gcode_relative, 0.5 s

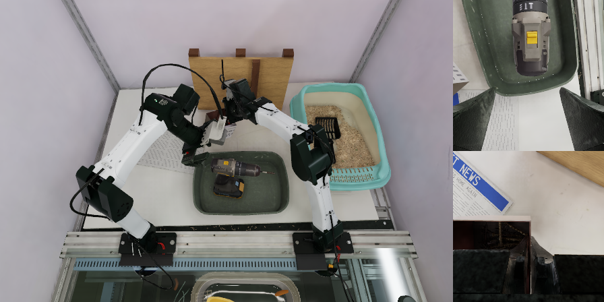R 473 22 126, 57 47 -68, 48 -86 -19, 3. L 232 87 240, -13 -61 -78, -98 19 2, 85. Camera -177 -3 949, 51 3 -86, 0 -100 -3

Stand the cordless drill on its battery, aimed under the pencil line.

T1 G91 G1 X7.2 Y-58.3 Z-6.0 A-3.2 B-0.7 C-2.9 S0.0
T2 G91 G1 X-1.3 Y-0.3 Z0.1 A-0.2 B0.3 C-0.2 S84.8
